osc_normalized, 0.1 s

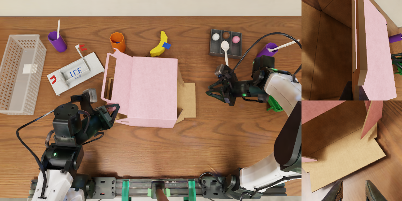R 341 -197 92, 20 75 -63, 87 -43 -23, 24. L 256 143 157, 67 -57 -47, -4 -67 74, 3. Camera 61 33 788, 33 -1 -94, 0 -100 1

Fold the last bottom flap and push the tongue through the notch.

[0.020, 0.011, -0.010, -0.021, 0.073, -0.072, 0.23, 0.000, 0.002, -0.002, 0.000, 0.000, 0.000, 1.00]
